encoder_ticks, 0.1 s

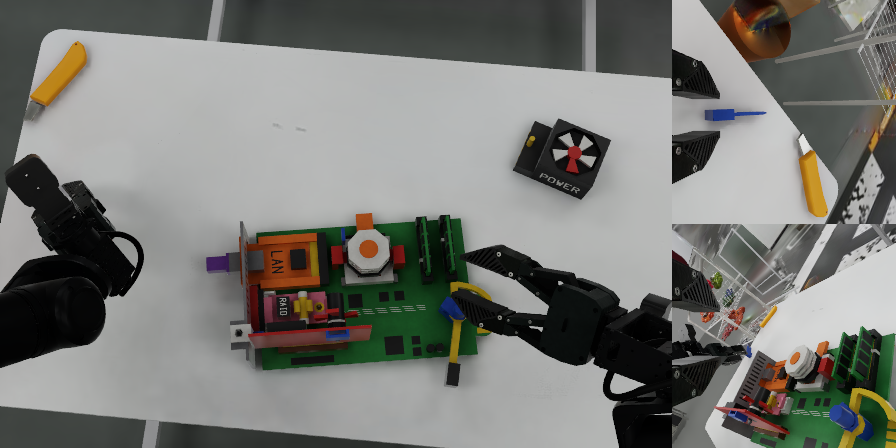R joints 15 -21 -2 -118 -161 13 -61, 376 -91 233, 39 81 -44, -83 10 -54, 41. L joints -58 56 -111 -86 122 -34 51, 479 472 45, 49 51 -71, 72 -70 0, 30. Camera 128 38 1158, 31 3 -95, 10 -99 0
2223,1806,2030,709,216,2201,1353,41,1393,2685,786,1068,3440,1659,2630,30

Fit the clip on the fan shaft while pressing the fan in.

2223,1806,2030,709,216,2201,1353,42,1394,2684,787,1072,3442,1658,2629,30
